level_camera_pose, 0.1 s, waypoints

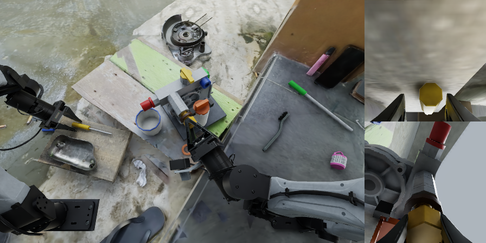R 24 404 163, -51 1 86, -38 -90 -21, 28. L -402 597 239, 55 82 -16, 25 2 97, 37. Camera 692, 0 92 39, 100 0 0
R506601291449501586462410479028 L400649310555582484525502597037

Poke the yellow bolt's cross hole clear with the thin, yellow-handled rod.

R506601291449501586462410479000 L401650310556581485526501597036
